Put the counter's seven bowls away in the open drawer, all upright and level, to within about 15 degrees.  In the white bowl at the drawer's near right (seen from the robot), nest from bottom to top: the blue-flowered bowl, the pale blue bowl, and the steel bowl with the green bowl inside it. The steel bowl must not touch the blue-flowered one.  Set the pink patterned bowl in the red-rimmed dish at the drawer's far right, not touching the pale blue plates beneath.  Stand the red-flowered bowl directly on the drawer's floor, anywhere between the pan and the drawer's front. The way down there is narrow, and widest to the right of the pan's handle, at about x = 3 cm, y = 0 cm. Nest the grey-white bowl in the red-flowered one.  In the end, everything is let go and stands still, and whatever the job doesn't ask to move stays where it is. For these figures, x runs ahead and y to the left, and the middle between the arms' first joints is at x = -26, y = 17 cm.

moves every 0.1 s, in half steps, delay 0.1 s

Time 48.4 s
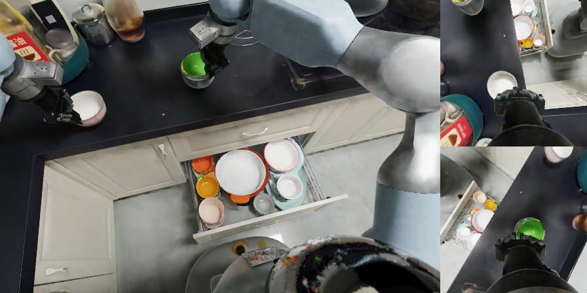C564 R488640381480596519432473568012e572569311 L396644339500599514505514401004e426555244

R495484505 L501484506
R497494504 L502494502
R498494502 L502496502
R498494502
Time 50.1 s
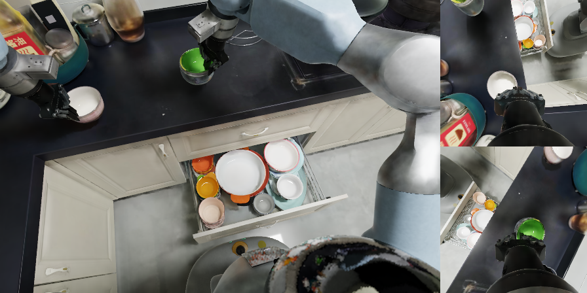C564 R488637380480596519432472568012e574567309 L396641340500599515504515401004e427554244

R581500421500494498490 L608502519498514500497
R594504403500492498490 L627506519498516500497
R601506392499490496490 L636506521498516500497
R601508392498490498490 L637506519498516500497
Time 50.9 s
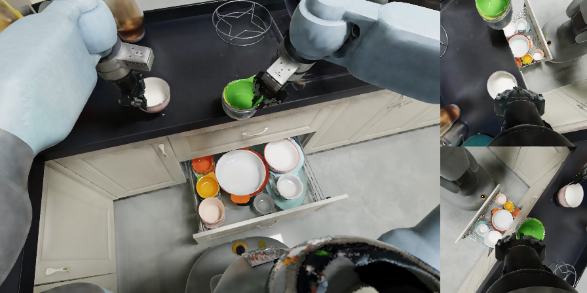C564 R525636345478596517426472561012e619563290 L446641349503599515483515403004e442548250

R597564420498488498490 L634508520496518499497
R589592437498486498490e590562451 L628506523498516500497
R577620461496488497490e571568470 L589522516500510500497e504520537
R562630479498488500490 L547540509500506500497e477528531
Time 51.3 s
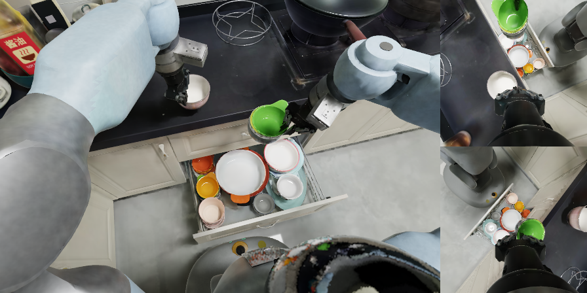C564 R544650332478596516421472555012e640574279 L472642354505599513472514405004e450549257

R554638488496488499490 L518546499
R554638488496488499490 L507540497
R554638490496488499490 L496522497
R552638488494488499490 L496512497e476516509
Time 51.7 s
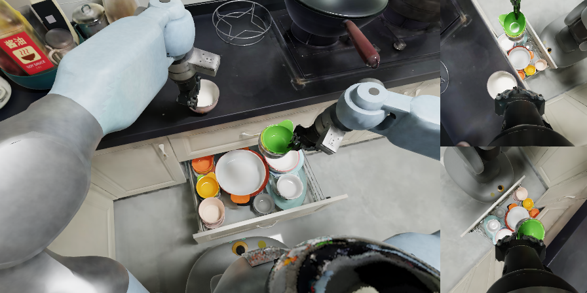C564 R556676332477596515416472547012e650589277 L477649355506599513470514406004e447552261

R552638488494488499490 L496504499498498500516e473516506
R552636490496488501490e526570490 L501504496498498498516
R554636490496490501490e519564493 L498502498500498500513
R556638490496492499490 L496504497
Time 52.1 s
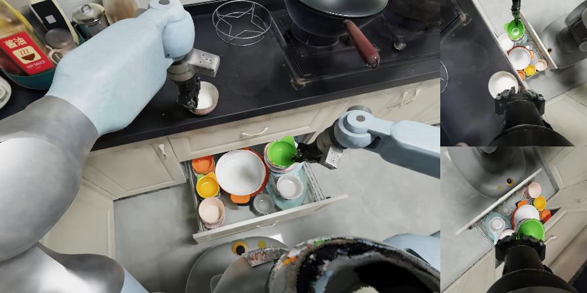C564 R567703333475596513412472539012e654601276 L477649355506599513470514406016e444554262

R556634492496490499490 L496504497
R554630492494490499490 L496504497e483512506
R546604493494494497490 L496504497e481514505
R538578492496496497490e493516521 L501508496
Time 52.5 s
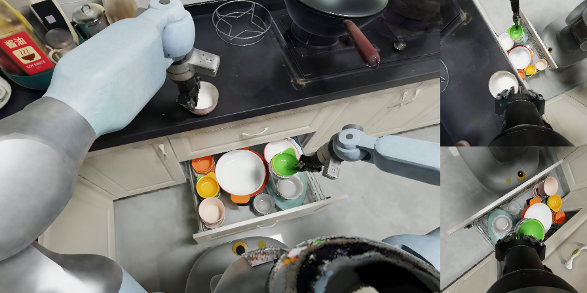C564 R577728333474596510410472533012e654607278 L477649355505599513471514406019e443555262

R519540493e499516506 L499506496
R507516493 L497506495
L497506495
R499502496 L497506495
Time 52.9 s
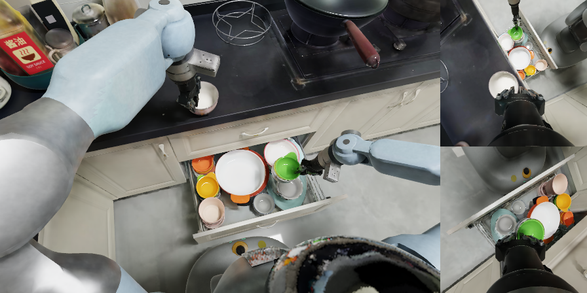C564 R580735333475596509409473532012e654608281 L477649355506599513471514406019e442555262

R499502496 L496504497
R499502496 L496504497
L496504497
L496504497
L496504497
L498504498
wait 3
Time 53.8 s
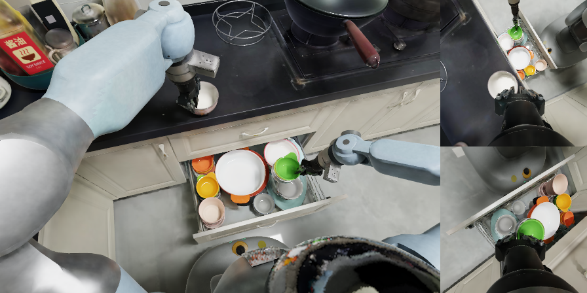C564 R580735332475596509409473532012e654609280 L477650355506599513471514405019e441555262

hold
R522524487 L497468495
R544548474 L495434491
R567572460 L477412476510494498500
R571580458498502498490 L456414457519490497500
R557584470 L428438428525482496510
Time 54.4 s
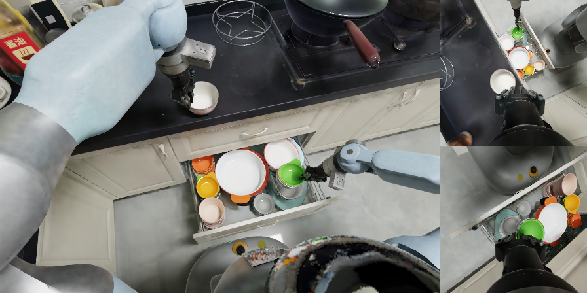C564 R588745328474596509409473530012e655612278 L473638351506599516474517405019e439552253

R541584482 L416462414529478494510
R525578496 L429480420523482495510
R518574501 L453486438517488496505e436528399
R510556503 L479494468508494499500e463520450
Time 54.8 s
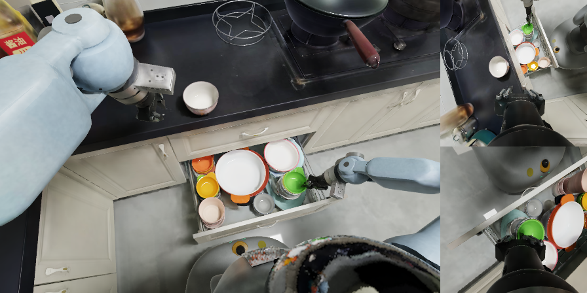C564 R594761325474596509409473531012e652614285 L457630337505594534488534407029e424551227

R510544503 L500498490
R508536503 L504498499
R506534503 L502496500
R506522501 L502496502
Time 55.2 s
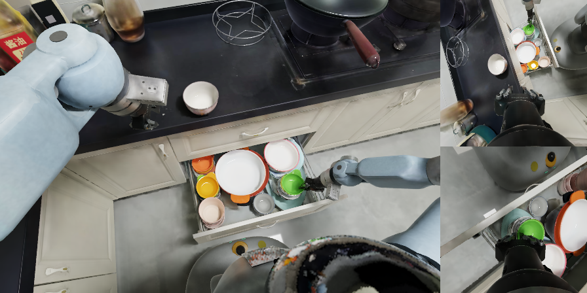C564 R594770325475596509409473531012e646617293 L456630334505593536490536407031e420553222

R506508501
R504502503500500498516
R504500503500500500516
R504500503500500500513e505504493
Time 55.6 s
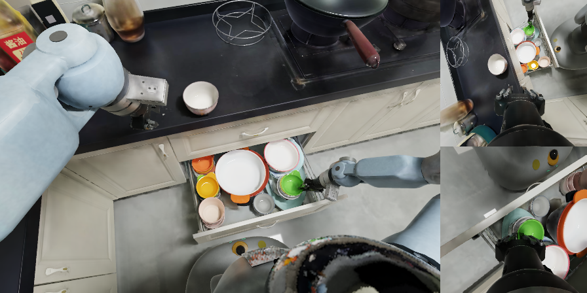C564 R594771325475596508409474531018e645618295 L456630334505593536490536407031e420553222

R508502501500502498505
R509504497
R509502497
R507502497
